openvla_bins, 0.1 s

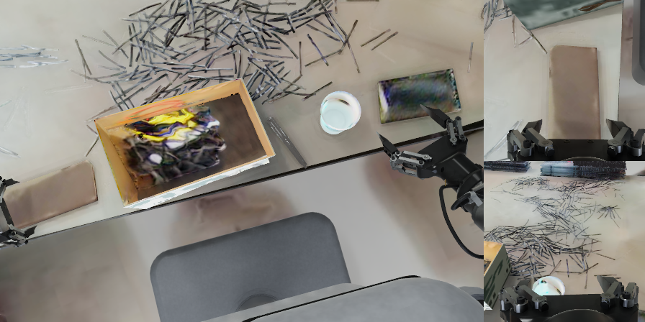R 266 -67 988, -44 -60 67, 85 -51 10, 88. L -418 84 1146, 17 -15 97, 35 93 8, 88. Camera 1199, 0 -16 -99

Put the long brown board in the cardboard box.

128 128 128 128 128 128 255 128 128 136 128 128 128 255
